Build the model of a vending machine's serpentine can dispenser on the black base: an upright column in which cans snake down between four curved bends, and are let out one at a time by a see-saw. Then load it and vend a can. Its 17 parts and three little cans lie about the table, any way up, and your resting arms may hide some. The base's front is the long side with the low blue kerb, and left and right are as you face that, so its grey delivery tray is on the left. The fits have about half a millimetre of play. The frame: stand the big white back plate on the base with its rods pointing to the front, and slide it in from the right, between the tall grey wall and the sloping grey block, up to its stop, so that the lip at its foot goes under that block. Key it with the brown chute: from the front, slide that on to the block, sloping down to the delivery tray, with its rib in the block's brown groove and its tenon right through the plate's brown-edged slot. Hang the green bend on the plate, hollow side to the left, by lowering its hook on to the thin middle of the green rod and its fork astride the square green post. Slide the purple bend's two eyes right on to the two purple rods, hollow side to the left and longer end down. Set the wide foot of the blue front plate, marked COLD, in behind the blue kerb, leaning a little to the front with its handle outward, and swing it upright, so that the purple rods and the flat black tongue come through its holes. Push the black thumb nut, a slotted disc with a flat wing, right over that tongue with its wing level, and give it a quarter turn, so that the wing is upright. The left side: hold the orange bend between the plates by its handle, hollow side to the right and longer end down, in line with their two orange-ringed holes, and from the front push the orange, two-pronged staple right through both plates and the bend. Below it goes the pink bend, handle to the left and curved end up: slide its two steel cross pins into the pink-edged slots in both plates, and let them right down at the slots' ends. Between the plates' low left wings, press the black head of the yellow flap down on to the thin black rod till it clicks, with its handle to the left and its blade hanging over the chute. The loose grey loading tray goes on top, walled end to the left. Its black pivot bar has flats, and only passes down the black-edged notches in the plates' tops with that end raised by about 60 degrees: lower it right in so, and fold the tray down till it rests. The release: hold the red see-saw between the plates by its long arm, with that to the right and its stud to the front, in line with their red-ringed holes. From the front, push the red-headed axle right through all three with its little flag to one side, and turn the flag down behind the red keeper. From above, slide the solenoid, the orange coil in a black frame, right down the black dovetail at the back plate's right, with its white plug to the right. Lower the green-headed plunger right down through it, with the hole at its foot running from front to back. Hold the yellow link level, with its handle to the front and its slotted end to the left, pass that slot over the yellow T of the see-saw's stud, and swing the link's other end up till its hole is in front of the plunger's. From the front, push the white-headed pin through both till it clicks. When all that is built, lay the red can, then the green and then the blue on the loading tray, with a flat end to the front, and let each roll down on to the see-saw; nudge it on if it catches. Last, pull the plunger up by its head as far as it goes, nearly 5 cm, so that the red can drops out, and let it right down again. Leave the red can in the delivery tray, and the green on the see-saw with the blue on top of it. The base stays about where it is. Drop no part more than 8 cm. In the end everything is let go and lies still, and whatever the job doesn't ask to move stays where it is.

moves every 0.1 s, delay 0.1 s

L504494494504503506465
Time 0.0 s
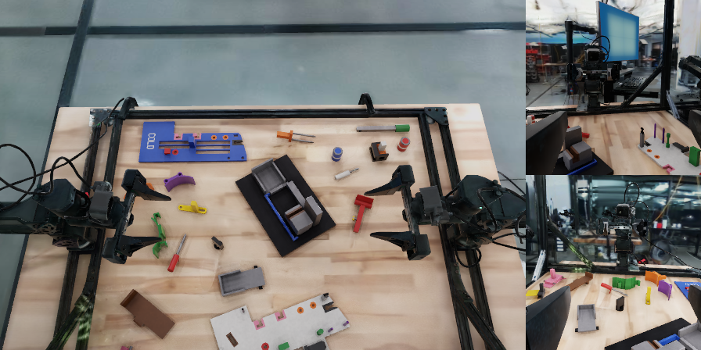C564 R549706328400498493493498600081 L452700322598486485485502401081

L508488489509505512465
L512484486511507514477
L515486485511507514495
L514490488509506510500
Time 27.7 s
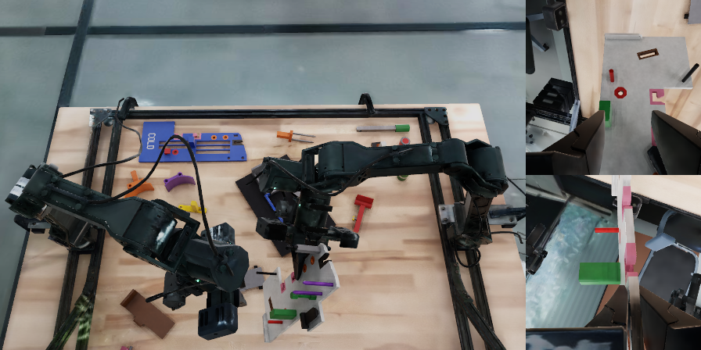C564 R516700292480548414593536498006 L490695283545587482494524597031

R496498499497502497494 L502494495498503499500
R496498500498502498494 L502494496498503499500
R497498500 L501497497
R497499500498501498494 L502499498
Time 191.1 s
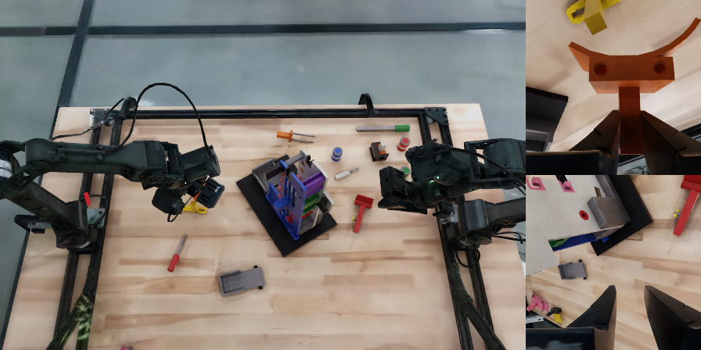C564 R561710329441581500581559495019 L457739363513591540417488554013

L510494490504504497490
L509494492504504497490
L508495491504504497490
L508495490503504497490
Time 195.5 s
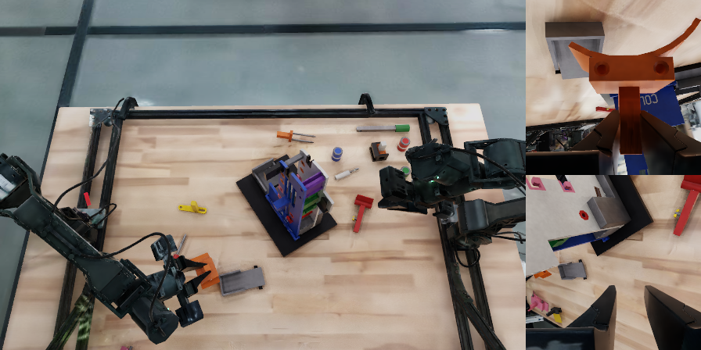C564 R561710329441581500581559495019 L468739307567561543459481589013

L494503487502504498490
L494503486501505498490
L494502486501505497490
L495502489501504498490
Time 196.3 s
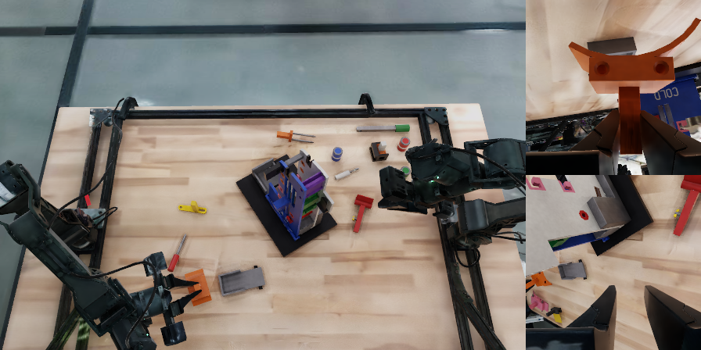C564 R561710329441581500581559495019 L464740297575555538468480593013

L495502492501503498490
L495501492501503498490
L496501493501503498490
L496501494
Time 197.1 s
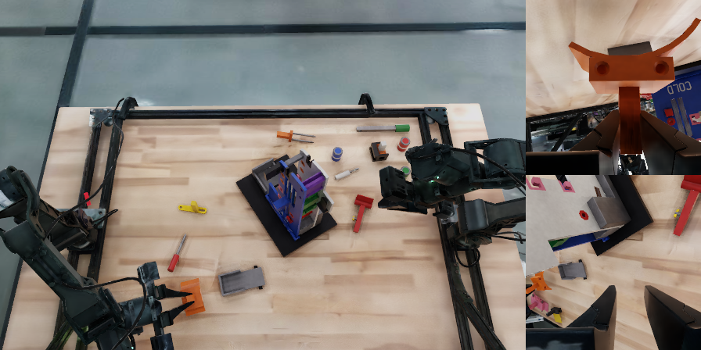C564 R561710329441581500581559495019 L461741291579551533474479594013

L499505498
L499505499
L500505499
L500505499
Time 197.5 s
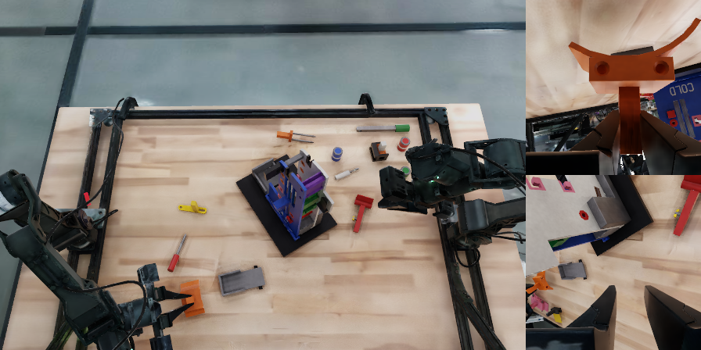C564 R561710329441581500581559495019 L460743291580550533475479594013

L499505499
L499504499
L499505499500501500490
L499505499
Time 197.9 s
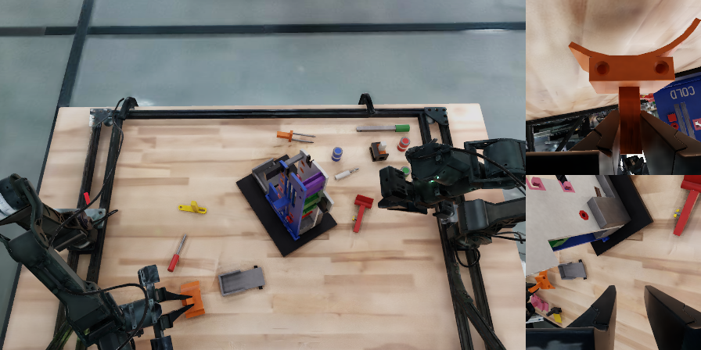C564 R561710329441581500581559495019 L460745291580550533475479594013

L499503499
hold
hold
hold
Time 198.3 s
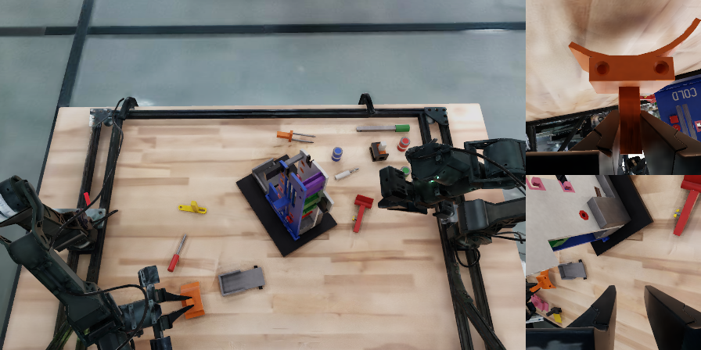C564 R561710329441581500581559495019 L460746290580550532475479595013

hold
L501502499
L500504500
L500505500
L500504500
L500505500
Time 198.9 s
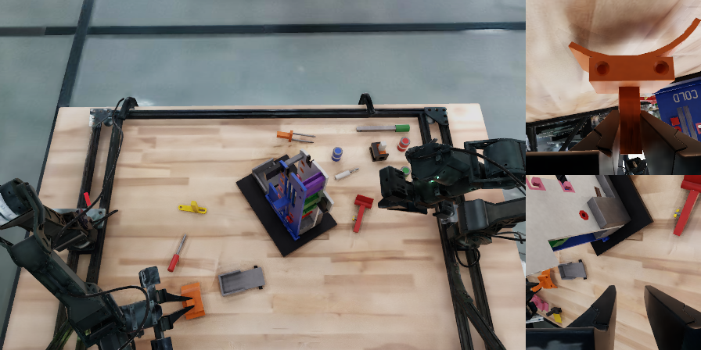C564 R561710329441581500581559495019 L460747290580550532475479595013

L499505500
L499505501
L500504501
L500505500
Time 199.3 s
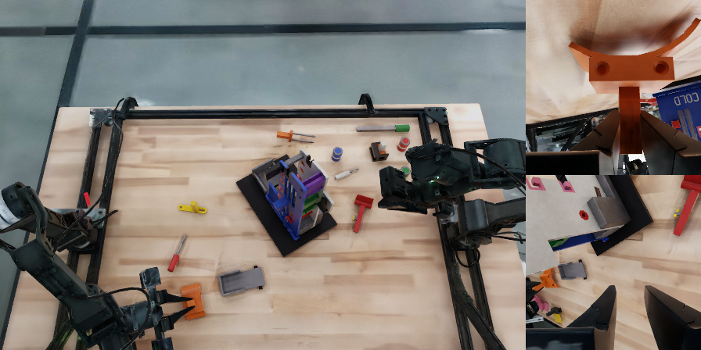C564 R561710329441581500581559495019 L460749290580550532475479595013

L500503500
hold
hold
hold
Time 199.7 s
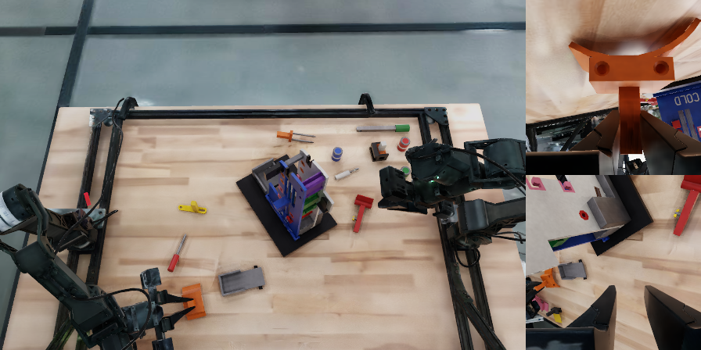C564 R561710329441581500581559495019 L460749290581549532475479595013

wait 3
R495501498501497501517 L499500501500500500525
R489502495502494501517 L499501500500500501525
R486502493503493501511 L500500501500500500521
R487502492503493501500
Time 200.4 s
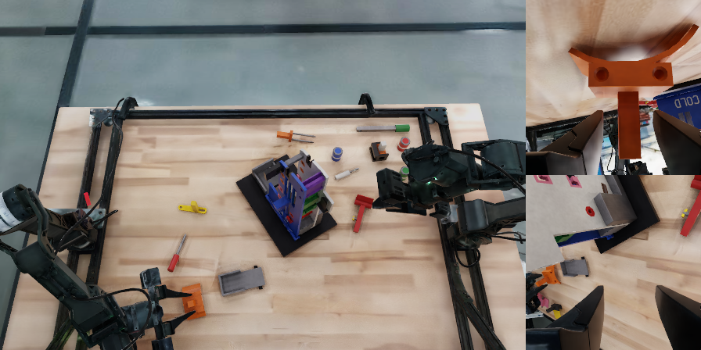C564 R558710328440580499580560500035 L460750290580550532476478595035

R487501493503493502500
R487502493503492502500 L497498499
R488502492502493501500 L495496497
R488502491502493501500 L494496497
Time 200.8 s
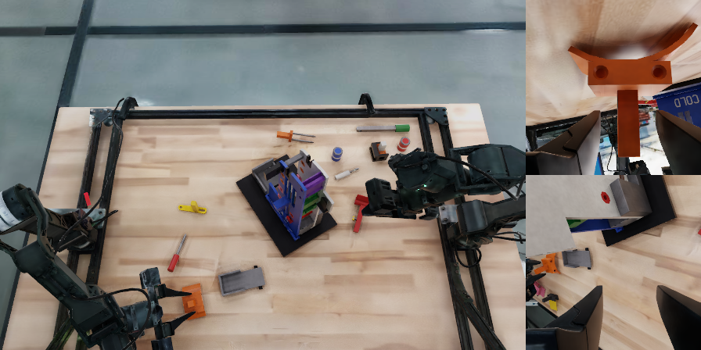C564 R553711326439579496578561510036 L459750290580550532476478595037

R487502492503493502500 L494496498
R487502492503492502500 L493496498
R493502495502495501500 L496497498
R493502494502496501500 L495496498499500501500
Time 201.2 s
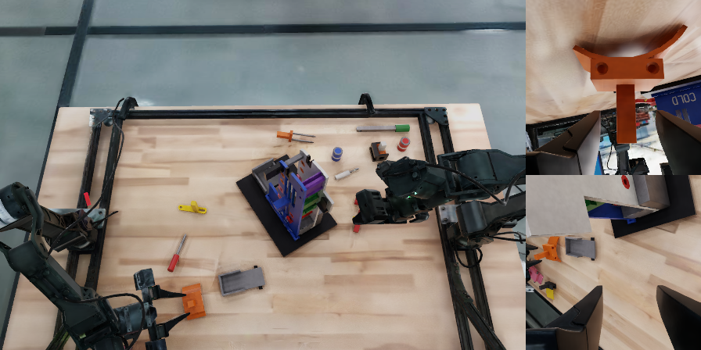C564 R549712322438578492576562520036 L457748289580550532475479595037

R491502492502494501500 L492494498
R489503491503493502500 L490493497498499501500
R488503492503493502500 L490494498
R489503491503493501500 L491492497498499500500
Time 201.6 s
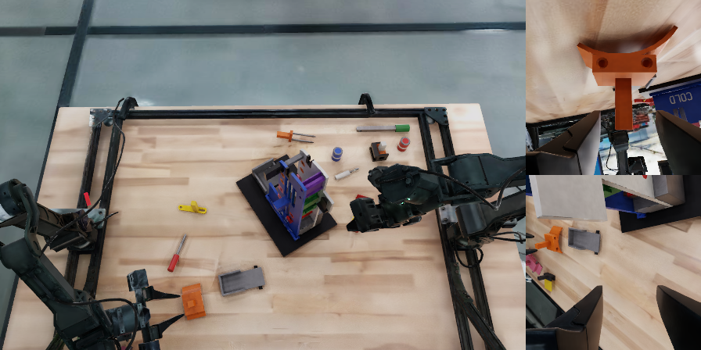C564 R545713320437577489573563528036 L453746288579551532475480595037

R493502494502495501500 L494496498
R493501493502495502500 L498497501497498502500
R491503492502494502500 L501497503495496503500
R489503489502493502500 L502496504495496503500
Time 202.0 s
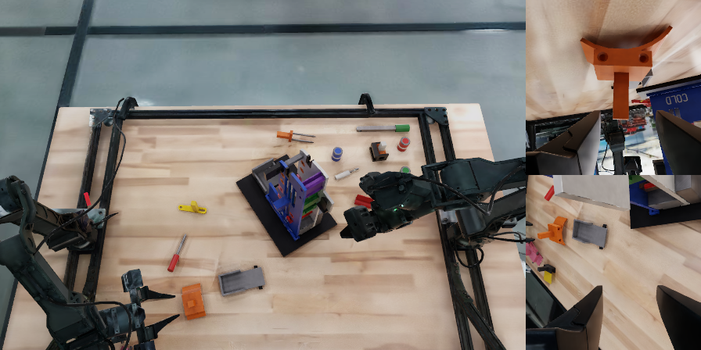C564 R542714317437576487569563535036 L452744288578553532473482595037

R490504490503493502500 L503496504494496502500
R489503490503493502500 L503496505494496502500
R493503494502495501500 L501498503496497502500
R493502493502495501500 L501498503496497502500
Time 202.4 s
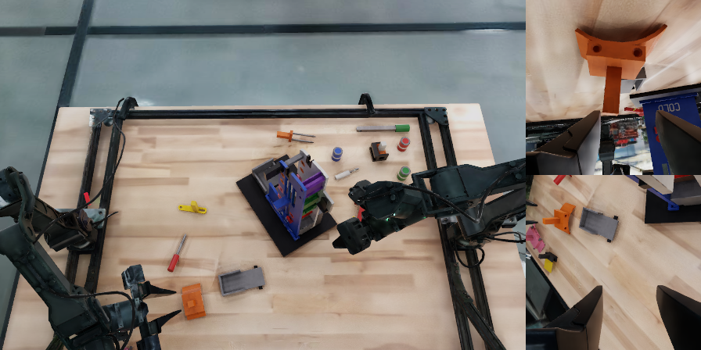C564 R538716313436575483564564544036 L452743290574558533468488594037

R492503491502495502500 L502496503495496502500
R490503489503494503500 L503496505494496503500
R490503489503493503500 L503496505494496503500
R490504490503493502500 L502496505494496502500
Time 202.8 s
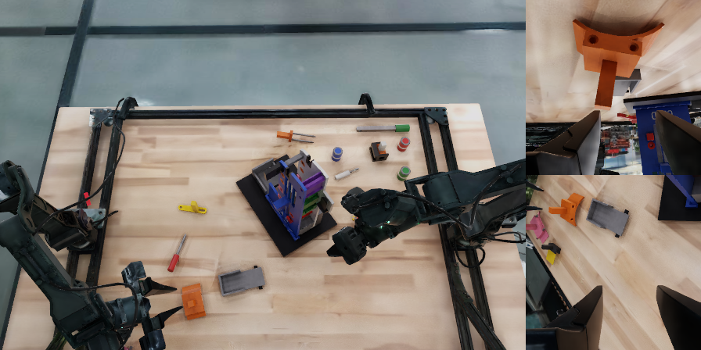C564 R534717310436574480558564550036 L453742292570563533463493593037

R493503493502495502500 L502497503496497501500
R492503493502496502500 L502497503496497501500
R490503492503495503500 L501497504495497502500
R489503490503494503500 L501496505494497502500
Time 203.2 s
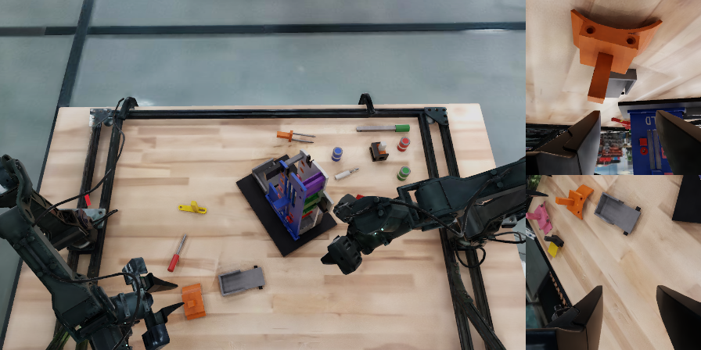C564 R531719307435573478552564556036 L454740294568566532459498591037

R488502491503494504500 L502496505494496502500
R489503491503494503500 L502496505494496502500
R492503493502496502500 L501497503496497502500
R490502494502496503500 L501496503496498502500
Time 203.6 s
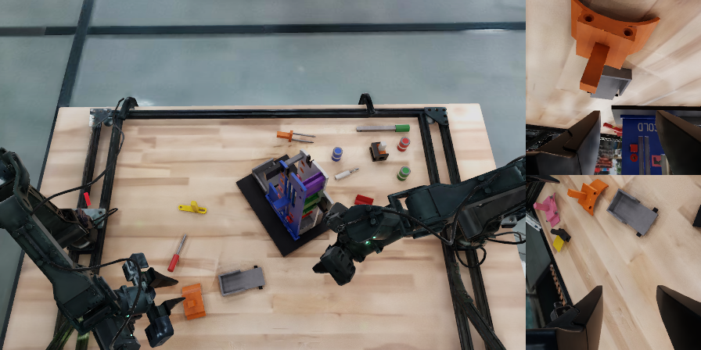C564 R526720303434571476545563563036 L454739296564571531454503589037

R487501495503496504500 L501495503495497501500
R486501494504495505500 L501496505494496501500
R486501493503495505500 L501496504495497502500
R486502494503496504500 L501495504495497502500
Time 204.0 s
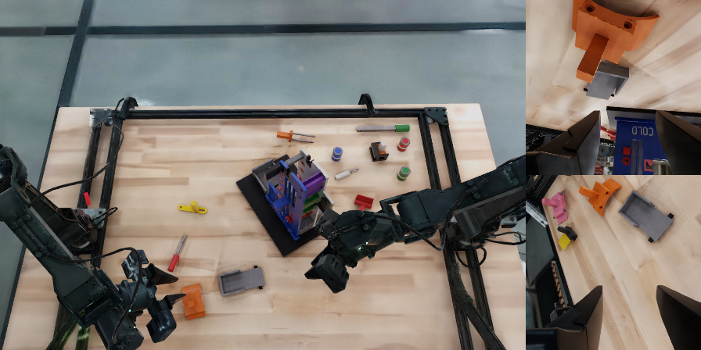C564 R522721301432568474537563568036 L454738297561574529450508586037

R487501495503496504500 L501495504495497501500
R488501495503496504500 L501495504495497501500
R487502496503496505500 L501495504494497501500
R485501496503497505500 L500495505494497501500
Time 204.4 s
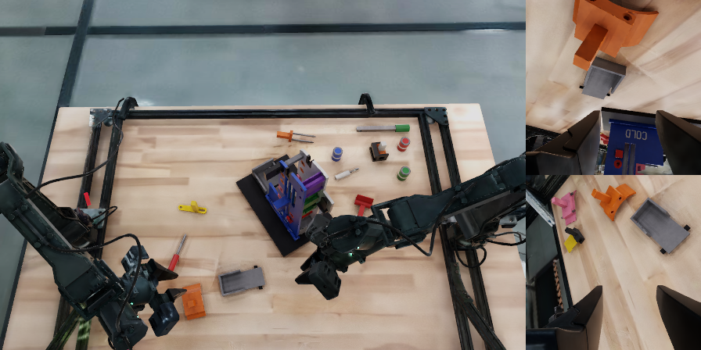C564 R516722299430566473530562572036 L455736299559577526446513583037

R485501496504497505500 L500495504494496501500
R485501496504497505500 L500495504495496502500
R487502496503497505500 L500496504495497501500
R492501498502498503500 L500493506492496501500
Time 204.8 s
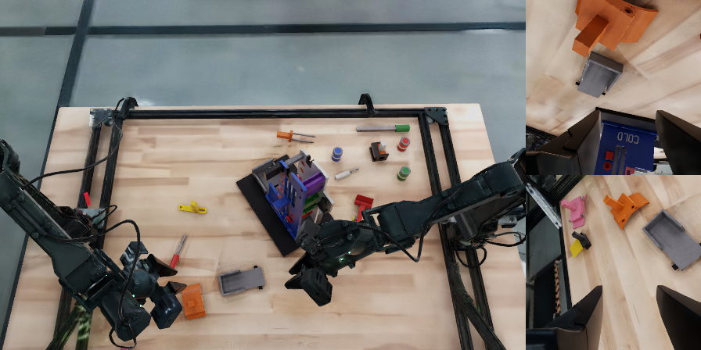C564 R510723297427562472522561576036 L455734300556580523441518579037

R497500500 L499490508490495502500
L499489508489494502500
L498489508489494501500
L498488508489494501500
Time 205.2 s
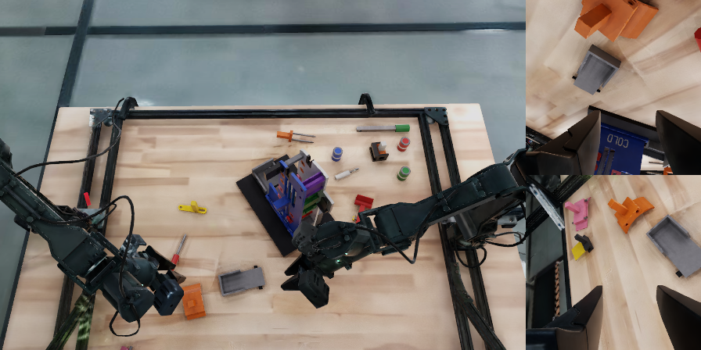C564 R509723297426561472520560577036 L454730303552583517435526571037

L498488508489494501500
L498492504493496501500
L497492504493496500500
L497490506492496500500
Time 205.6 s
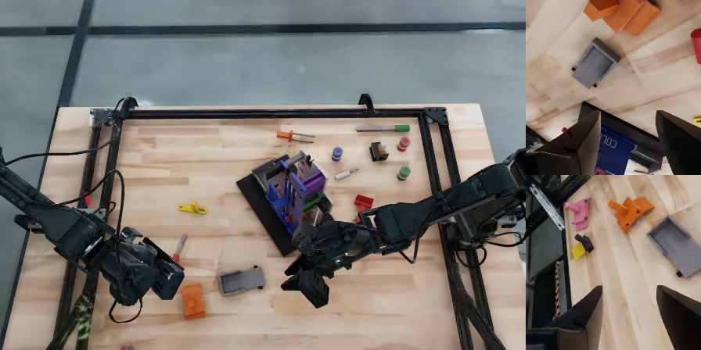C564 R509723297426561472520560577036 L453727306550586511429534562037

L497488508490495500500
L497491505492496500500
L496491504493496500500
L496489505492496499500
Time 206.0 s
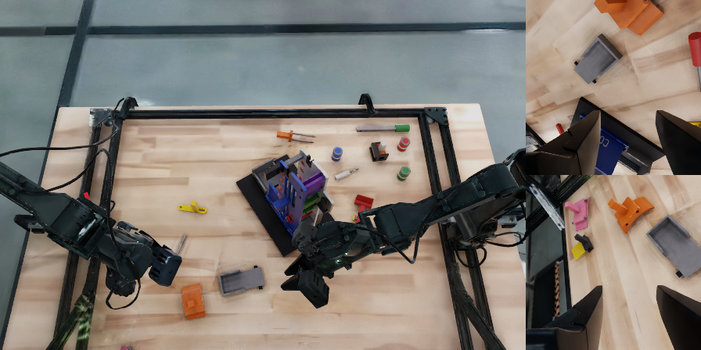C564 R509723297426561472520560577036 L452723308550587504426540553037

L495488506491496499500
L496490505492496500500
L496491504493496500500
L496492503493497499500
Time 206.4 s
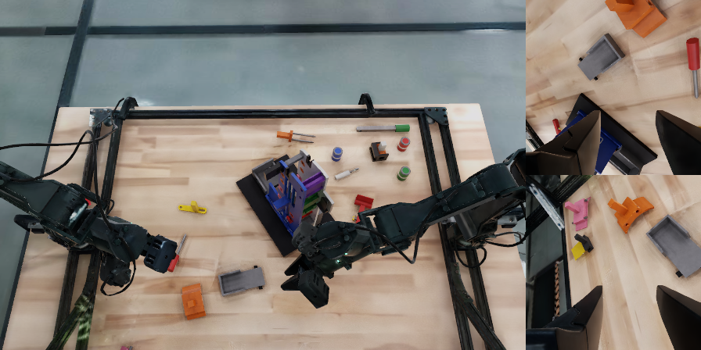C564 R509723297426561472520560577036 L450719310550587497423546544037

L495492503493498499500
L496493503494498499500
L496494503495498499500
L497494502496498499500
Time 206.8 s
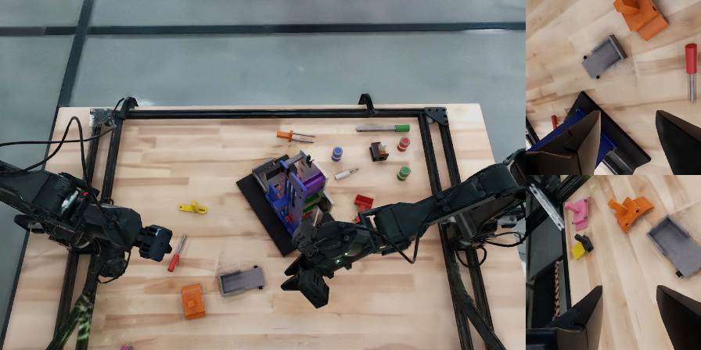C564 R509723297426561472520560577036 L448716312551585492422550537037

L497495501497498500500
L498495501497499500500
L498495502497499499500
L498495501496499499500
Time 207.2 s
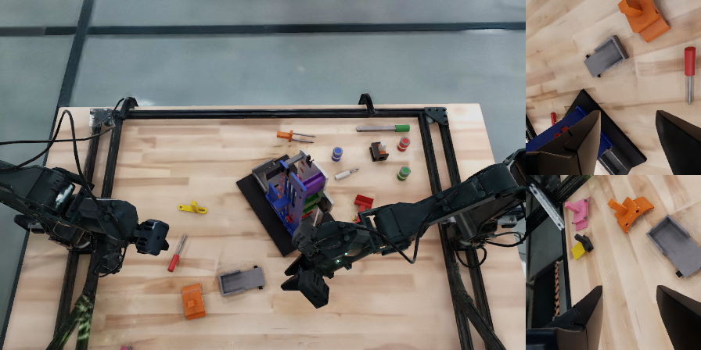C564 R509723297426561472520560577036 L447714312552585490421552532037

L497495501497499499500
L497496501497499499500
L498496501497499499500
L498496501497498499500
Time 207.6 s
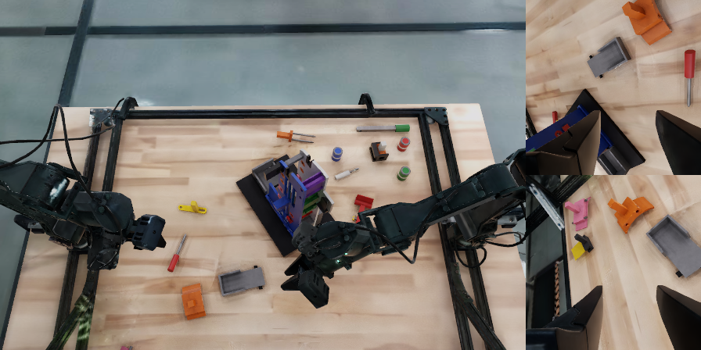C564 R509723297426561472520560577036 L446712313553584487421554529037

L497496501497499499500
L497496501497499499500
L498496502497499499500
L498496501497499500500
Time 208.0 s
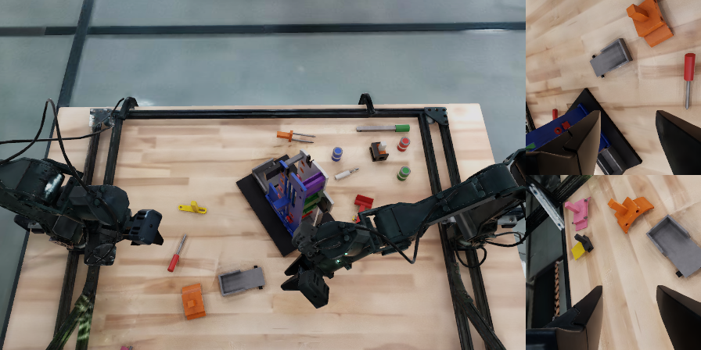C564 R509723297426561472520560577036 L445711313554583485421556525037

L499497500
hold
hold
hold
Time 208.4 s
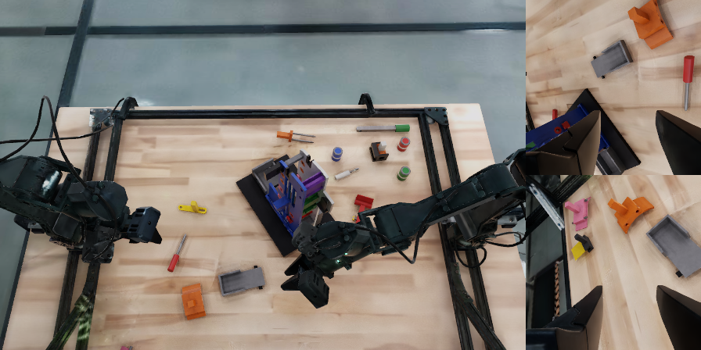C564 R509723297426561472520560577036 L445710313554583484421556523037

hold
R498500500
R493501499502499502500
R485501497504497505500
R477503495506495508500
R470503495507494511500
R466505494509494513500
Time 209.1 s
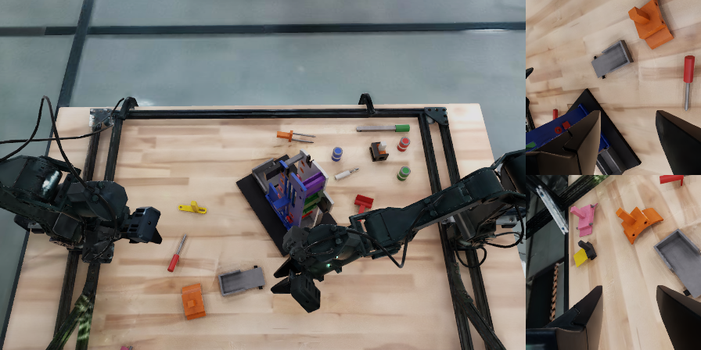C564 R502725296423557472512557582036 L445710313554582484421557523037

R463508494511494514500
R462510493512493515500
R461512494513494517500
R462514495514494518500
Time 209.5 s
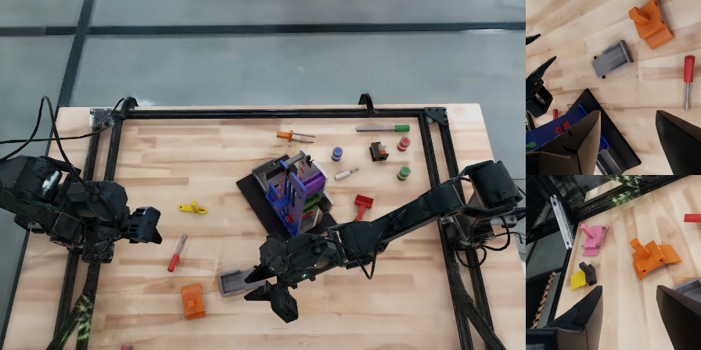C564 R486729294415545472493544589036 L445710313554582484421557523037

R465517497515495518500
R469519497516496517500
R473519498515497517500
R478519499515498517500
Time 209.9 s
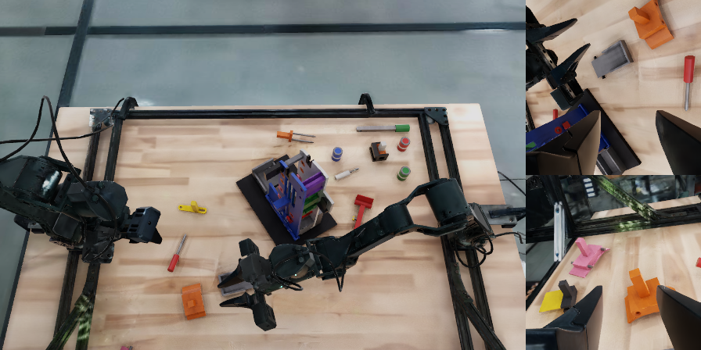C564 R472736293408529473478521595036 L445710313554582484421557523037

R483520500514498516500
R487519501513499515500
R491519502512500514500
R494516502511501512500
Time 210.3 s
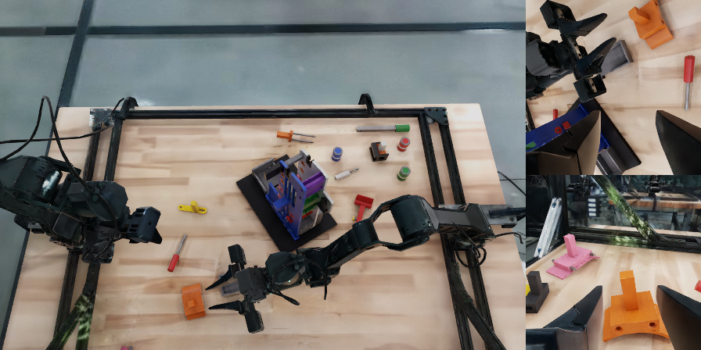C564 R465744293404514474473498596036 L445710313554582484421557523037

R496513502509501509500
R498510502506500507500
R500506501503500504500
R500502500
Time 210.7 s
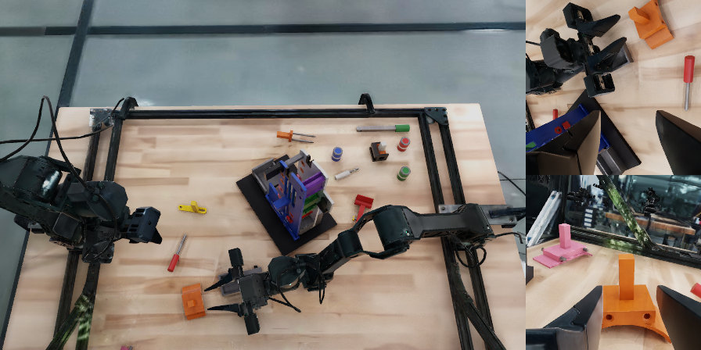C564 R464749294403505475475484595036 L445710313554582484421557523037

hold
hold
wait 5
R490500499
R480500497
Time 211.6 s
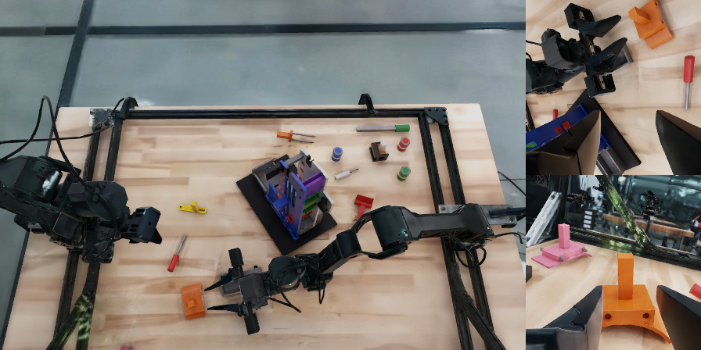C564 R463749294403504475475483595036 L445710313554582484421557523037

R485499497
R487500498501499500500
R486500498
R486498498
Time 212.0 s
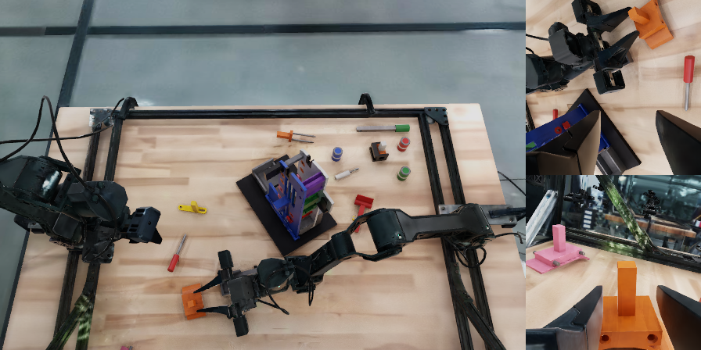C564 R457749293403505475475483595036 L445710313554582484421557523037

R489499499
R491501499
R492500499
R494500499
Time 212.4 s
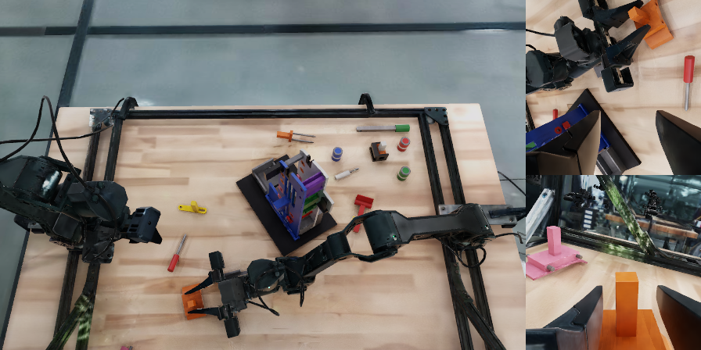C564 R452749292403505475474483595036 L445710313554582484421557523037

R497499499
R497499500
R495499499
R494500500
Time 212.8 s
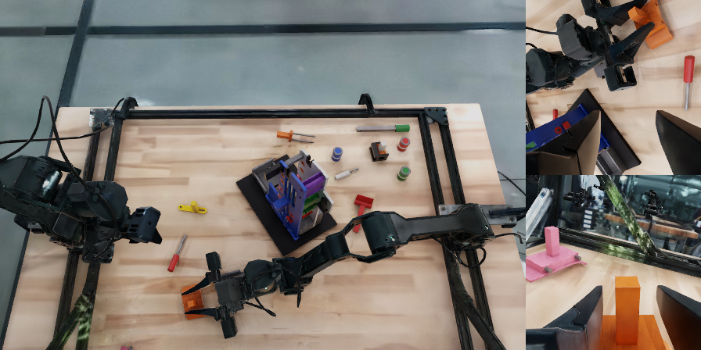C564 R451749292403505475474483595036 L445710313554582484421557523037

R495500500
R497500499
R499499500500499500463
R500500500500499500463
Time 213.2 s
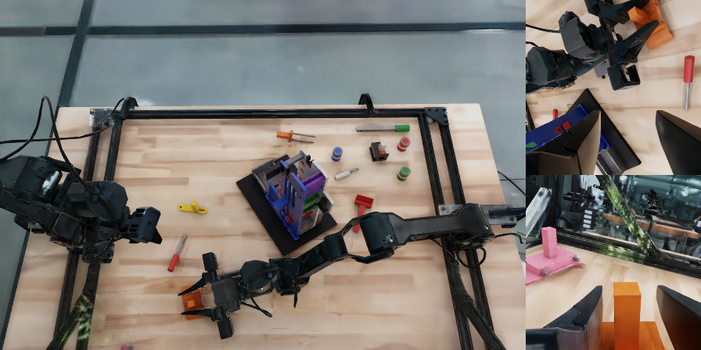C564 R449749292403505475474483595030 L445710313554582484421557523037

R500500501500500500476
R500500500500500500488
R500500501500500500488
R500500500500500500488
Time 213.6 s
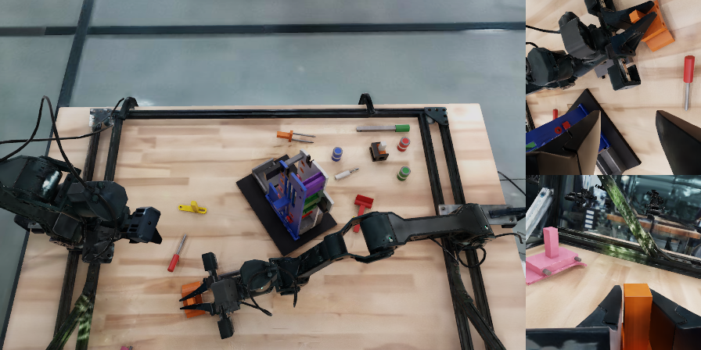C564 R449749292404505474473483595012 L445710313554582484421557523037

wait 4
R500496500 L506499502499497500500
R500493500 L511498503497494501500
R500490500 L514497504495493502500
R500491500 L514497503495494502500
R500492500 L513498502496495501500
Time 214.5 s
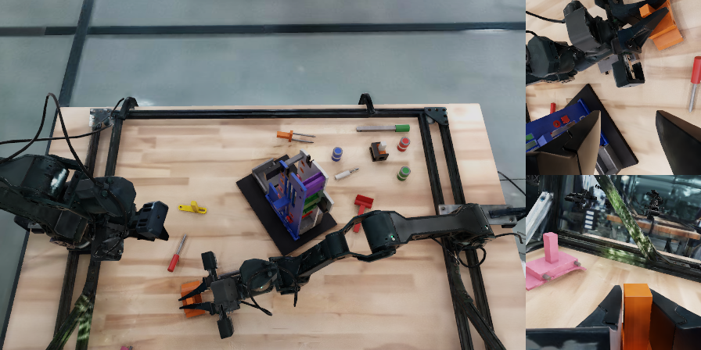C564 R449747292404505474473483595012 L449709315554583484419556515037

R501490500 L513498503497494501500
R502487499500500499490 L513499504496494502500
R502485499500500498490 L514498505496494502500
R501485499 L514499505496494501500
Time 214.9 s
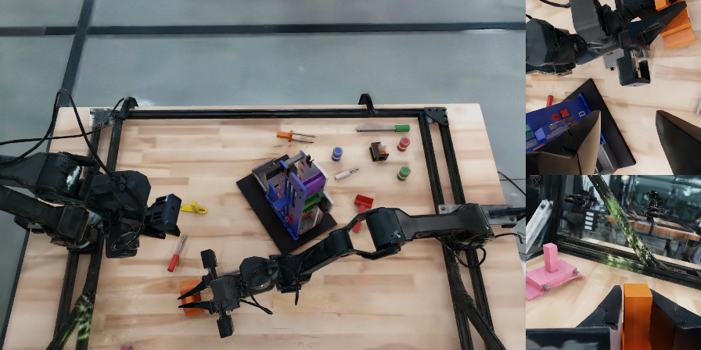C564 R449742292404506474473483595012 L454709316554583484417555505037

R501486499501500499490 L514499505496494501500
R501490499 L509499503497496501500
R503491499501499498490 L508499503498497501500
R505489499501499497490 L509499504498497500500
